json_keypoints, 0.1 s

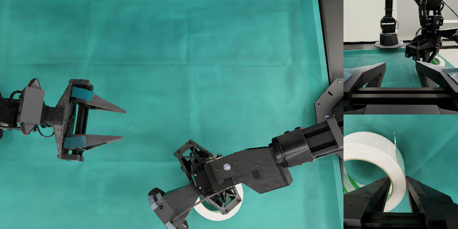R -133 -86 60, 0 2 -100, 78 63 1, 19. L -35 84 171, -9 -100 -1, -100 9 -1, 45. Camera -151 1 780, 21 -3 -98, -1 -100 3
{"right": {"points": [-132.2, -88.1, 180.1, -147.8, -98.5, 60.0, -117.4, -74.0, 60.3]}, "left": {"points": [-24.7, 203.3, 172.4, -67.9, 86.7, 171.0, -3.0, 80.8, 171.5]}}

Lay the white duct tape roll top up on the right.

{"right": {"points": [-140.7, -84.9, 172.1, -147.9, -93.2, 52.2, -132.7, -80.2, 52.1]}, "left": {"points": [-24.7, 203.3, 172.5, -68.3, 86.7, 171.2, -2.6, 80.8, 171.8]}}
